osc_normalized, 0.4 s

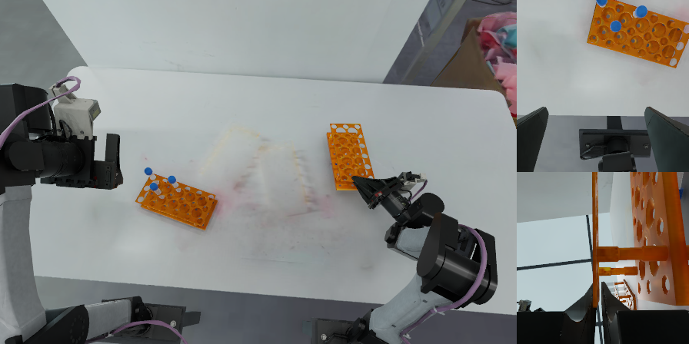R 409 -278 107, 81 59 -9, -11 0 -99, 4. L 270 326 322, 48 2 -88, 0 -100 -3, 87. Camera 48 -17 854, 43 3 -90, 8 -100 1

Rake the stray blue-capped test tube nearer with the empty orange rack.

[0.000, -0.001, 0.163, -0.001, -0.002, 0.000, 1.00, 0.000, 0.000, 0.000, 0.000, 0.000, 0.000, -1.00]
